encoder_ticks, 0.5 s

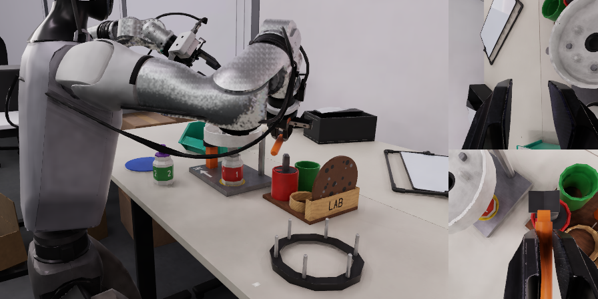R joints -68 -64 30 -1 86 77 6, 334 -114 144, 41 48 -78, 65 -75 -12, 12. L joints -82 86 -48 -42 -38 44 -29, 307 78 238, 69 -46 -56, -64 -3 -77, 28. Camera -116 -660 327, 49 82 -29, 86 -51 0
1277,1322,2387,2032,3025,2919,2122,12,1114,3026,1505,1573,1614,2552,1718,28

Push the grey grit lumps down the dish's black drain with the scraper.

1072,1447,2468,2242,2914,2923,2262,0,1147,3014,1443,1549,1777,2473,1762,29
